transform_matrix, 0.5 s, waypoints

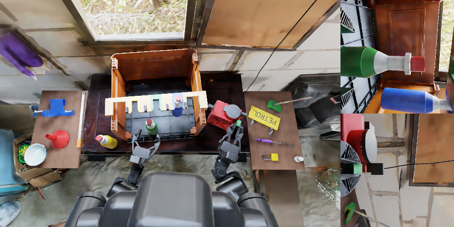R 341 -311 178, 90 -43 0, -43 -90 1, 17. L 332 111 106, 96 -27 -10, -27 -96 0, 85. Camera 150 -1 1049, 28 1 -96, 0 -100 -1
right matrix: 0.009 -0.428 0.904 0.341 0.007 -0.904 -0.428 -0.311 1.000 0.011 -0.005 0.178; gripper: 0.017
left matrix: 0.093 -0.268 0.959 0.332 -0.026 -0.963 -0.266 0.111 0.995 0.000 -0.097 0.106; gripper: 0.085

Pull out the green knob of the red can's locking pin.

right matrix: 0.004 -0.432 0.902 0.331 0.010 -0.902 -0.432 -0.307 1.000 0.011 0.000 0.178; gripper: 0.034
left matrix: 0.085 -0.273 0.958 0.333 -0.023 -0.962 -0.272 0.108 0.996 0.001 -0.088 0.110; gripper: 0.084
